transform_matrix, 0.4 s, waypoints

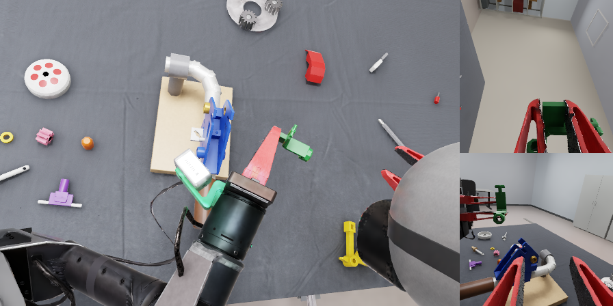R 258 -133 324, 61 79 6, 78 -61 14, 33. L 291 41 333, 86 -50 14, -6 17 98, 17. Camera 153 198 700, 31 -25 -92, -10 -97 24
right matrix: -0.150 0.781 0.606 0.258 0.039 -0.608 0.793 -0.133 0.988 0.143 0.061 0.324; gripper: 0.033
left matrix: 0.514 -0.060 0.855 0.291 0.849 0.175 -0.498 0.041 -0.120 0.983 0.141 0.333; gripper: 0.017

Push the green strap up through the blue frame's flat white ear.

right matrix: 0.184 0.804 0.566 0.268 -0.137 -0.549 0.824 -0.113 0.973 -0.229 0.009 0.322; gripper: 0.034
left matrix: 0.516 -0.060 0.855 0.291 0.848 0.177 -0.499 0.040 -0.122 0.982 0.142 0.334; gripper: 0.000
